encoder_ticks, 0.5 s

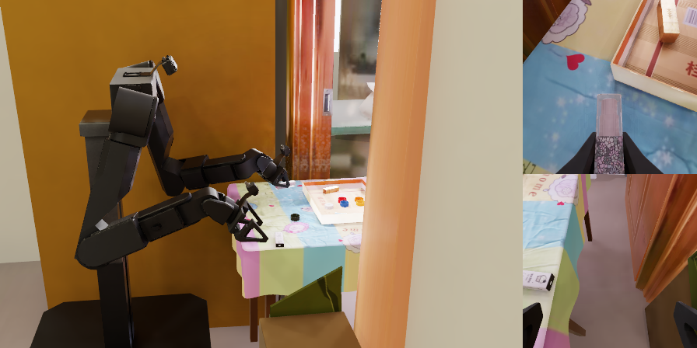R joints 18 11 -8 -128 -14 0 55, 332 -265 102, 83 1 -56, 1 -100 0, 99. L joints 14 -7 -21 93 -3 44 -64, 483 230 43, 66 31 -69, 41 -91 -2, 19. Camera 150 -1693 791, 12 93 -34, 99 -13 0
2249,2175,1953,595,1892,2045,2675,99,2211,1967,1810,3110,2013,2544,1323,19

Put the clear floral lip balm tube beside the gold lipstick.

2249,2175,1953,595,1892,2045,2675,99,2326,1998,1801,3022,2014,2533,1323,7
